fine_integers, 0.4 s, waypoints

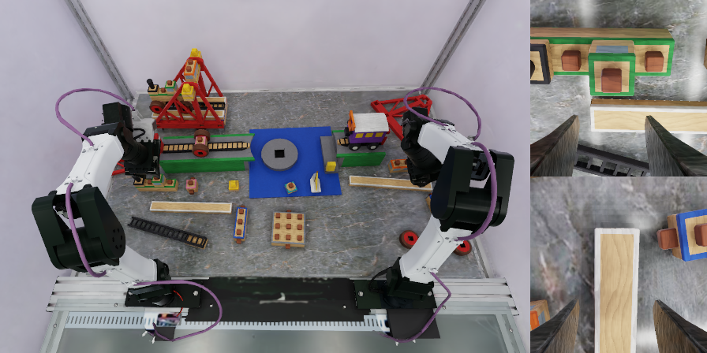R 327 -443 58, -6 -64 -77, -100 10 -1, 45. L 320 371 108, 35 0 -94, -2 -100 -1, 39. Camera -110 4 850, 49 3 -87, 1 -100 -3
32714,-44311,5793,17149,-18944,6309,4537,31981,37061,10837,-30873,259,-5504,3929

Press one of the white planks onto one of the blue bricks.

32596,-44739,4529,17226,-18932,6170,4557,31999,37101,10779,-30926,212,-5399,3888
